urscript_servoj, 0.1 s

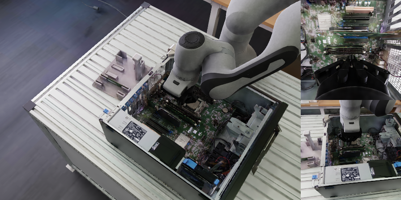R joints -48 -47 91 -168 80 132 -104, 276 98 63, 0 0 -100, 46 -89 0, 1. Camera 615 535 950, -23 -47 -85, -90 43 0
servoj([-0.8448, -0.8140, 1.5939, -2.9250, 1.3964, 2.3084, -1.8129])
rq_move(251)

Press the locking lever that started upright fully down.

servoj([-0.9240, -0.7987, 1.6654, -2.9094, 1.4472, 2.3358, -1.8666])
rq_move(255)
